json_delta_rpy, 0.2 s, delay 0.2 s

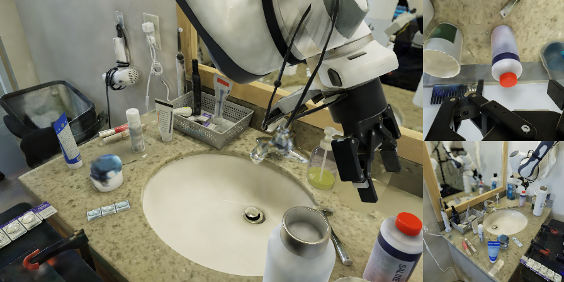R 506 -325 190, -3 -53 -85, 100 -7 0, 87. Camera 63 -366 523, 63 53 -57, 64 -76 0

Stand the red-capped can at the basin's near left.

{"arm": {"position": {"x": -1.2, "y": -13.0, "z": -21.0}}}
